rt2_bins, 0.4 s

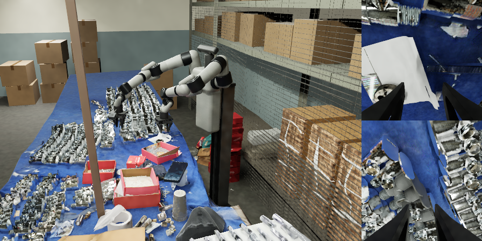R 585 -178 93, 1 2 -100, 72 -69 -1, 29. L 338 -43 50, -1 -2 -100, -100 7 1, 44. Base. Camera 1244 1612 808, -50 -80 -34, -85 53 0

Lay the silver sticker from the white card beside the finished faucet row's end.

0 128 128 128 128 128 128 174 128 128 128 128 128 128 132 141 119 135
